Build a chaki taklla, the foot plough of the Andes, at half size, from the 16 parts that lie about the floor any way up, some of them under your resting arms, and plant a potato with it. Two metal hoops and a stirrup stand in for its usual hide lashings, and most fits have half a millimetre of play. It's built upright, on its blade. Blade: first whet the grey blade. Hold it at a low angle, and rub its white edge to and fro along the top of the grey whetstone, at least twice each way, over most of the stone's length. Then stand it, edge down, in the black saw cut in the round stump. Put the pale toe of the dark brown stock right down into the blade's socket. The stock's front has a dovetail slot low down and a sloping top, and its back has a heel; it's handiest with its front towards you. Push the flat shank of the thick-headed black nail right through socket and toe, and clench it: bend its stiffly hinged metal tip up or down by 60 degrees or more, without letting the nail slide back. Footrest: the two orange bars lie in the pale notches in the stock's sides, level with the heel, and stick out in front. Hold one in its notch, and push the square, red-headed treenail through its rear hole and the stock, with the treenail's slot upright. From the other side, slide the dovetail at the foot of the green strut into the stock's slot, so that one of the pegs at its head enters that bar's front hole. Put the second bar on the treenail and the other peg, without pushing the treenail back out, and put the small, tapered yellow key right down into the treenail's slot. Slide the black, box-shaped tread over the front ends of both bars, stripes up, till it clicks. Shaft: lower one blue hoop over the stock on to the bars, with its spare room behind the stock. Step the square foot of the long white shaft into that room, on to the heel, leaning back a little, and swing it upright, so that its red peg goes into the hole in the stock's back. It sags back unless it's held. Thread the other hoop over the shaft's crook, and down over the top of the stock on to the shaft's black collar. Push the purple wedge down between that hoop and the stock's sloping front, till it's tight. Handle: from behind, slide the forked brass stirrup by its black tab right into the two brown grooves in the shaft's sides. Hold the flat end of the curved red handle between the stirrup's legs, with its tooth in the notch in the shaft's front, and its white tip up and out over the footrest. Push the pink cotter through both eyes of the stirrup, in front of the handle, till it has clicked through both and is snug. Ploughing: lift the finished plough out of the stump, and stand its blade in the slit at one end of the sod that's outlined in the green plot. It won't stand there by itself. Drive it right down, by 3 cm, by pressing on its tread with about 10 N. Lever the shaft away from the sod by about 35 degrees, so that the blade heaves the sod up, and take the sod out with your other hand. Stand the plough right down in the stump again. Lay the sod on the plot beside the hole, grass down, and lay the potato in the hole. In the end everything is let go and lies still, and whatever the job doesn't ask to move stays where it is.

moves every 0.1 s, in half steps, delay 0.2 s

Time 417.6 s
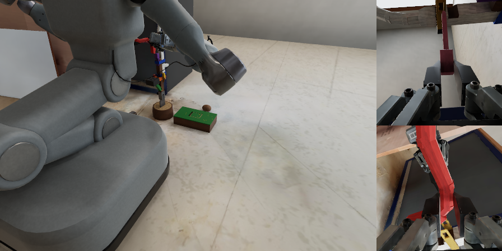C534 R450566543431509572520407530016e525559400 L437572572596503526496600504014e299513531

R502498514
R505498515
R502498514
R500500509
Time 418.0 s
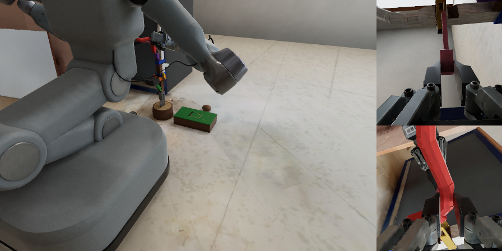C534 R451566546431508572519406530016e527560404 L437572572596503526496600504014e299513531

R497500504
hold
hold
hold
